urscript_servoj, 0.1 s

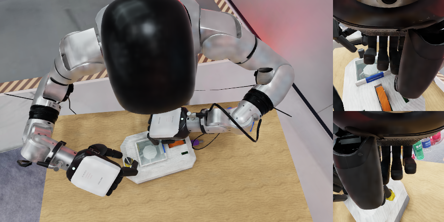R joints -31 -50 -29 -3 -6 -49 61, 173 -110 287, -42 39 -82, 65 76 3, 36, tips 4 88 208, -10 174 199, -14 78 131, -32 80 122, -51 87 115. L joints -60 64 -34 -26 53 -50 -12, 92 16 256, -31 16 -94, 39 92 3, 5, tips -59 -107 196, -68 -152 184, -50 -79 119, -66 -79 108, -83 -84 96. Camera 295 -6 895, -39 5 -92, 13 99 0
servoj([-0.5397, -0.8649, -0.5025, -0.0587, -0.0979, -0.8505, 1.0664]) # right
rq_move(167) # right
set_thumb([0.004, 0.088, 0.208]) # right
set_index([-0.010, 0.174, 0.199]) # right
set_middle([-0.014, 0.078, 0.131]) # right
set_ring([-0.032, 0.080, 0.122]) # right
set_little([-0.051, 0.087, 0.115]) # right
servoj([-1.0392, 1.1176, -0.6007, -0.4516, 0.9268, -0.8784, -0.2024]) # left
rq_move(242) # left
set_thumb([-0.059, -0.107, 0.196]) # left
set_index([-0.068, -0.152, 0.184]) # left
set_middle([-0.050, -0.079, 0.119]) # left
set_ring([-0.066, -0.079, 0.108]) # left
set_little([-0.083, -0.084, 0.096]) # left

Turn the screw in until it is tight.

servoj([-0.7480, -0.9881, -0.3021, 0.2188, 0.0319, -1.0555, 1.1585]) # right
rq_move(168) # right
set_thumb([0.004, 0.089, 0.208]) # right
servoj([-1.0461, 1.1269, -0.6171, -0.4444, 0.9192, -0.8871, -0.2257]) # left
rq_move(246) # left
set_thumb([-0.059, -0.106, 0.196]) # left
set_index([-0.068, -0.153, 0.184]) # left
